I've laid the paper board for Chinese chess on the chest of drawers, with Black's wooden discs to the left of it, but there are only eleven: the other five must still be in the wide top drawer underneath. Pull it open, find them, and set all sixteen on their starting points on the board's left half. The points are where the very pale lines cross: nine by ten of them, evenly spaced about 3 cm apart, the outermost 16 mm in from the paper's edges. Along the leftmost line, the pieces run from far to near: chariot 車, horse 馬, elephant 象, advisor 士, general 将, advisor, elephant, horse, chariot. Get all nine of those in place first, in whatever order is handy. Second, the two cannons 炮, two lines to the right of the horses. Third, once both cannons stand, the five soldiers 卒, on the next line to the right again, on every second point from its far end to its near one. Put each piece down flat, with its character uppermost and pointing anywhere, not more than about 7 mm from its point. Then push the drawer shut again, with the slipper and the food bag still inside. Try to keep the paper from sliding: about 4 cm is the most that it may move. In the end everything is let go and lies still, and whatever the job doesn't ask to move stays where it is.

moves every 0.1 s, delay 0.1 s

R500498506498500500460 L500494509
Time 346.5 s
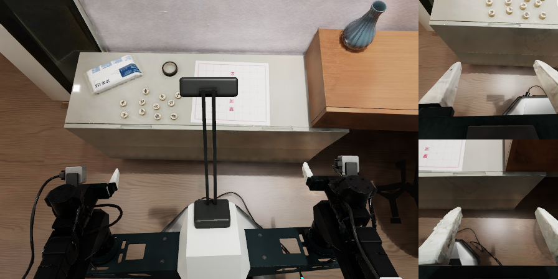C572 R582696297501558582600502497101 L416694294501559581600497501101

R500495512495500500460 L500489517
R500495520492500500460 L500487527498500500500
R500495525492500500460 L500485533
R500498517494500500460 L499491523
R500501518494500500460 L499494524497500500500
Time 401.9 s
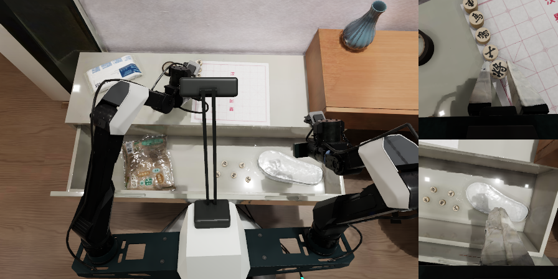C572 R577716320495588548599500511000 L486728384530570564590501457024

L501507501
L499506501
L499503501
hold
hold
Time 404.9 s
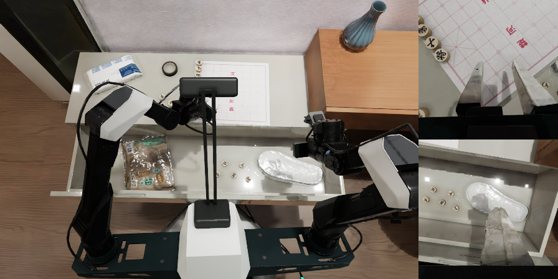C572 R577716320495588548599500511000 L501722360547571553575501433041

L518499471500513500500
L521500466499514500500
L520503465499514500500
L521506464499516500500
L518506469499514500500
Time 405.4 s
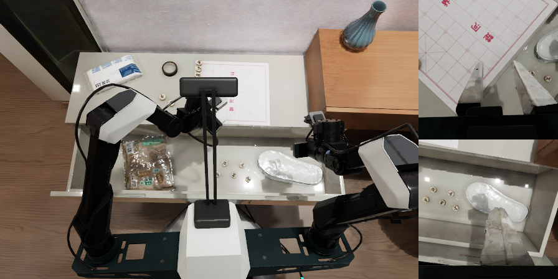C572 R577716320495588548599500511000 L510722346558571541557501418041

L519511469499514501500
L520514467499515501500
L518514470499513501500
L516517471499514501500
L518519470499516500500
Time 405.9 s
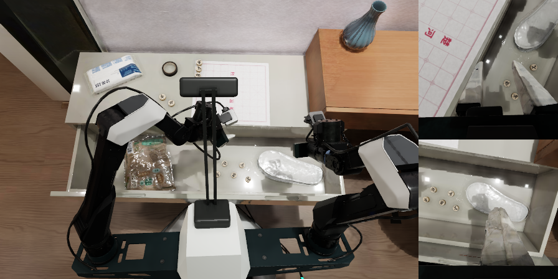C572 R577716320495588548599500511000 L517727335564572528539501408041

L516518474499513500500
L516520474499513501500
L517522475500515501500
L516520478500513500500
L514525477499513501500
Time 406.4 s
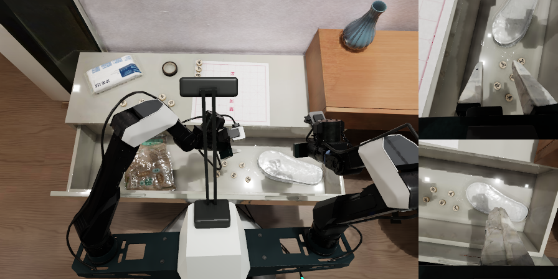C572 R577716320495588548599500511000 L524736324568572512516501401041

L515527477499514501500
L515526479499513501500
L514529479499513501500
L514530480500513501500
L514533480500513501500
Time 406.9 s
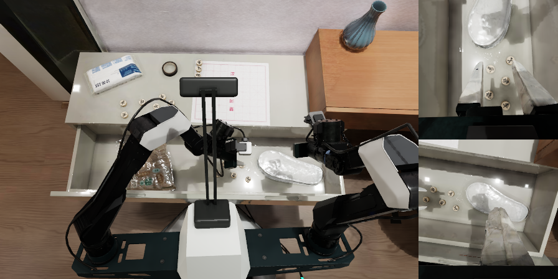C572 R577716320495588548599500511000 L531748314569573496494501400041

L513535481499513501500
L513535483499512501500
L512536485499511501500
L507525490500506501500
L505524491500505501500
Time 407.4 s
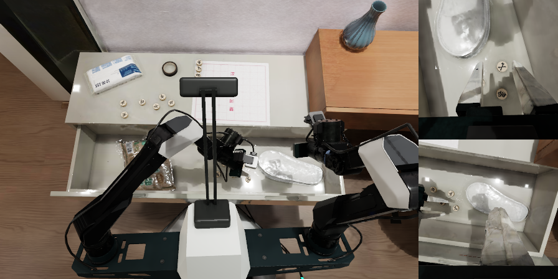C572 R577716320495588548599500511000 L537764306566573482473500404041

L506523492500505500500
L507523494500505500500
L504522491499505501500
L504517493499503501500
L504512496500502500500
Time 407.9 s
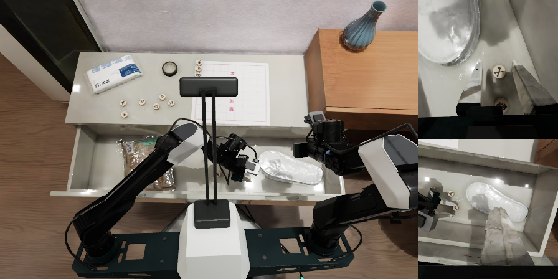C572 R577716320495588548599500511000 L540774303564573476465500406041

L501510498
L499509500
L498510500
L498509501
L498509500
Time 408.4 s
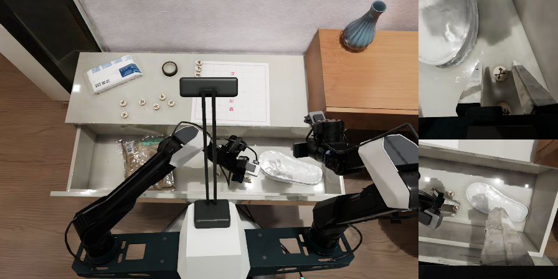C572 R577716320495588548599500511000 L540778303564573476464500407041

L499507500
L499504499
L500502499
hold
hold
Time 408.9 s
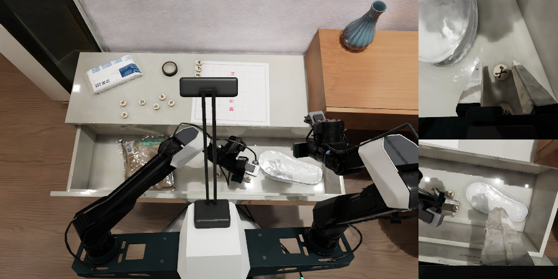C572 R577716320495588548599500511000 L540780303564573476464500407041

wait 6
L498504497
L495509494
L496514496
L496517497
L498515498
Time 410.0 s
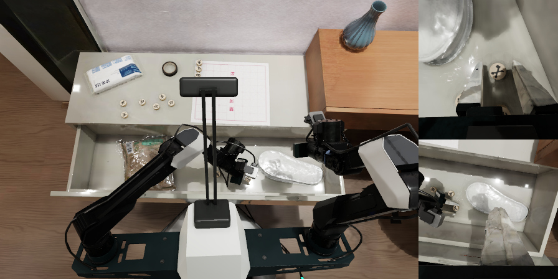C572 R577716320495588548599500511000 L539783301564573476464500407041

L499511501
L500505501500500500475
L500502501500500500475
L500500501500500500485
L500500501500500500492
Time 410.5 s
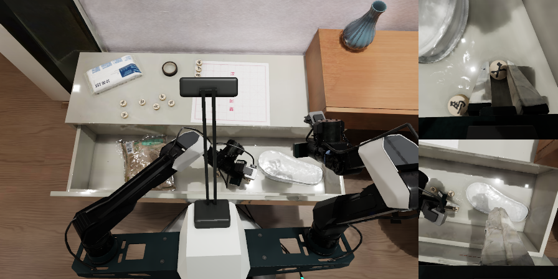C572 R577716320495588548599500511000 L539787301563573475464500407024

L500500501500500500492
L500500501500500500492
L500488500
L500475500
L498463505501496500490
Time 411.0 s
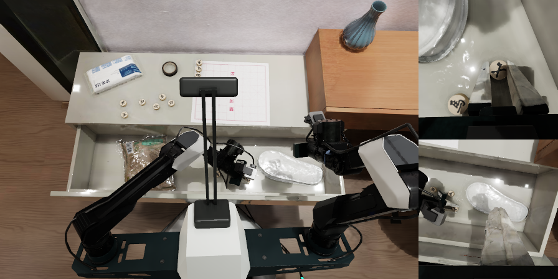C572 R577716320495588548599500511000 L538786301563574475464499407024

L499456511501493499490
L495448513501489499490
L491444516501485499490
L488442519501483499490
L487444522501482499490
